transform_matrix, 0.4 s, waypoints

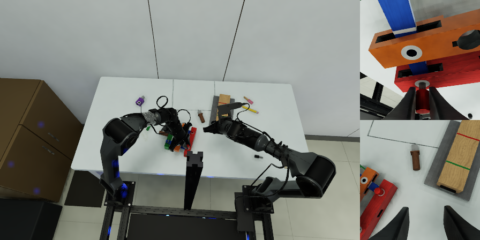R 273 -123 192, 55 14 -82, 24 -97 0, 37. L 215 13 75, -26 -42 -87, 85 -52 -1, 14. Camera -179 21 1016, 49 3 -87, 4 -100 -1
right matrix: 0.798 0.239 0.554 0.273 0.195 -0.971 0.138 -0.123 0.571 -0.002 -0.821 0.192; gripper: 0.037
left matrix: 0.452 0.852 -0.263 0.215 0.742 -0.523 -0.419 0.013 -0.495 -0.005 -0.869 0.075; gripper: 0.014

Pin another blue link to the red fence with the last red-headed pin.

right matrix: 0.797 0.239 0.554 0.273 0.195 -0.971 0.139 -0.123 0.572 -0.002 -0.821 0.191
left matrix: 0.452 0.853 -0.261 0.215 0.743 -0.522 -0.419 0.013 -0.493 -0.004 -0.870 0.063; gripper: 0.011
